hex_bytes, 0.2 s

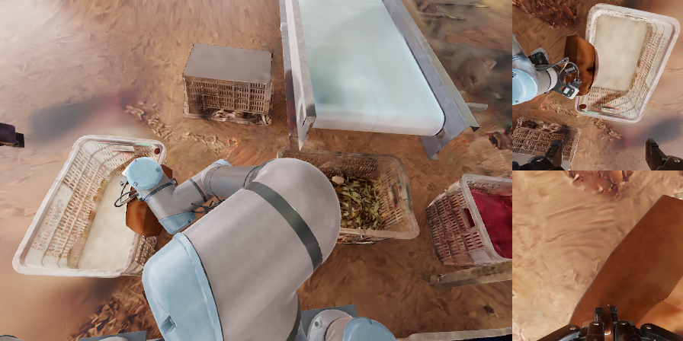R -287 783 363, -20 94 28, -85 -2 -52, 9. L -411 339 238, -5 87 48, -99 2 -13, 88. Camera 1102, 6 86 51, 100 -6 0

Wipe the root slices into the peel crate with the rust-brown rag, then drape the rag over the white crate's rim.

80B7F480A8137E77FAFFE800800800800800800000
